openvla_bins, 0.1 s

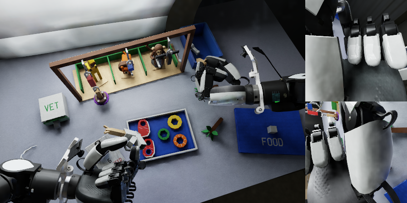R 142 -107 590, -38 -69 62, 89 -46 3, 8, tips 24 89 77, 27 59 82, 23 74 8, 41 72 -2, 58 70 -13. L -48 90 445, 57 -76 31, 80 61 2, 14, tips 35 -91 67, 36 -55 75, 15 -76 6, 30 -74 -6, 46 -72 -18. Camera 636, 0 -37 -93

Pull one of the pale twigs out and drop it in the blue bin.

132 119 134 122 128 135 0 128 128 128 128 128 128 128 128 128 128 128 128 128 128 128 128 128 128 128 128 128 0 128 128 128 128 128 128 128 128 128 128 128 128 128 128 128
